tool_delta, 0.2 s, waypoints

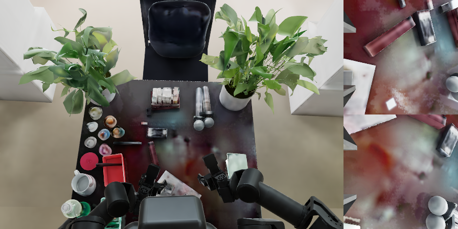R 151 1214 206, -21 88 42, 89 0 45, 64. L -79 1228 183, 21 83 51, 93 0 -38, 75. Camera 1328, -1 93 37, 100 1 0

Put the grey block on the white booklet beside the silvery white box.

R500500500500500500501 L512471491502502497501
